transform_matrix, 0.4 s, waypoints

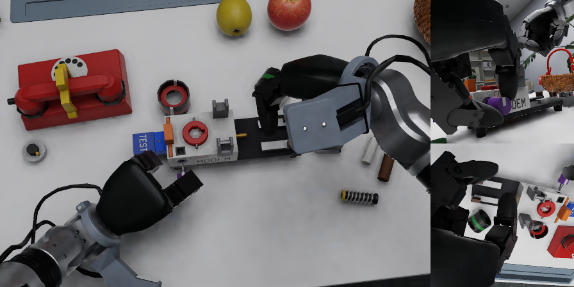R 285 -77 138, -44 28 -86, 71 69 -14, 28, tips 4 66 127, 3 101 122, -41 42 60. L 251 60 47, 46 -51 -73, -12 77 -62, 18, tips 7 -71 118, 2 -103 124, -40 -49 61. Camera 54 30 776, 34 -3 -94, -8 -100 0
right matrix: -0.548 0.714 -0.437 0.285 0.674 0.686 0.275 -0.077 0.496 -0.143 -0.856 0.138; gripper: 0.028; thumb: 0.004 0.066 0.127; index: 0.003 0.101 0.122; middle: -0.041 0.042 0.060
left matrix: -0.882 -0.123 0.455 0.251 -0.372 0.775 -0.512 0.060 -0.290 -0.620 -0.729 0.047; gripper: 0.018; thumb: 0.007 -0.071 0.118; index: 0.002 -0.103 0.124; middle: -0.040 -0.049 0.061

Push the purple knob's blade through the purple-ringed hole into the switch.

right matrix: -0.545 0.714 -0.440 0.284 0.674 0.685 0.277 -0.077 0.499 -0.146 -0.854 0.139; gripper: 0.032; index: 0.003 0.100 0.122
left matrix: -0.879 -0.125 0.461 0.256 -0.377 0.774 -0.509 0.060 -0.293 -0.621 -0.727 0.048; gripper: 0.000; index: 0.002 -0.104 0.124
